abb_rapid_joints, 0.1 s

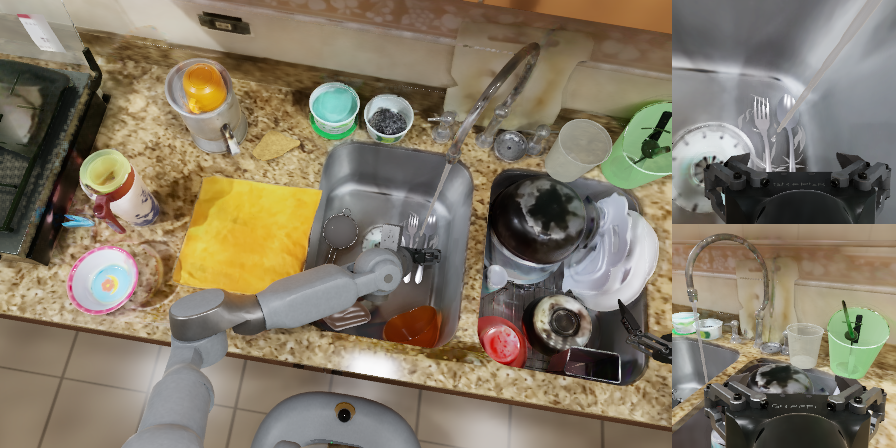R joints -92 55 83 109 29 -31 -58, 418 -474 423, 90 34 -29, 36 -93 2, 102. L joints 26 -75 44 -73 -99 17 -41, 556 -119 67, 49 -37 -79, -14 -93 35, 102. Camera 162 33 1265, 33 5 -94, 16 -99 0
T_ROB_R: MoveAbsJ [-92.4,54.5,83.0,109.3,29.1,-31.4,-57.8], vmax, fine, tool0;
T_ROB_R: g_MoveTo 101.8;
T_ROB_L: MoveAbsJ [25.9,-75.0,44.0,-72.7,-98.6,16.8,-41.1], vmax, fine, tool0;
T_ROB_L: g_MoveTo 101.8;

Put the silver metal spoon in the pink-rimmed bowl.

T_ROB_L: MoveAbsJ [25.8,-75.6,44.2,-71.4,-98.4,16.8,-40.4], vmax, fine, tool0;
T_ROB_L: g_MoveTo 81.2;
